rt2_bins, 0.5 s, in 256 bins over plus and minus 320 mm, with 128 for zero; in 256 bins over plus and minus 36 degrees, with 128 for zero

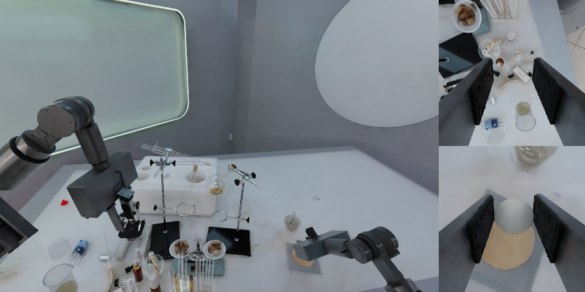R 636 -325 79, 68 8 -73, 28 -95 16, 33. L 469 272 338, -2 -14 -99, -98 19 -1, 35. Base. Camera 49 4 779, 90 2 -44, 3 -100 1

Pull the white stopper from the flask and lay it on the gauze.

0 121 125 121 122 132 131 178 128 128 128 128 128 128 164 128 128 128
